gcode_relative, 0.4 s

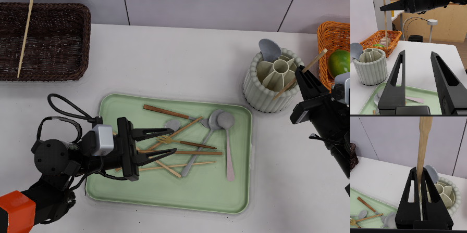R 388 -184 289, 91 39 -16, 37 -92 -14, 5. L 255 45 268, 19 -97 15, -98 -20 0, 30. Camera 71 27 925, 33 2 -94, 5 -100 0

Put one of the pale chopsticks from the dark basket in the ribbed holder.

T1 G91 G1 X90.5 Y-18.6 Z0.7 A-7.0 B3.7 C-13.5 S0.0
T2 G91 G1 X0.0 Y0.0 Z0.0 A0.0 B0.0 C0.0 S30.5
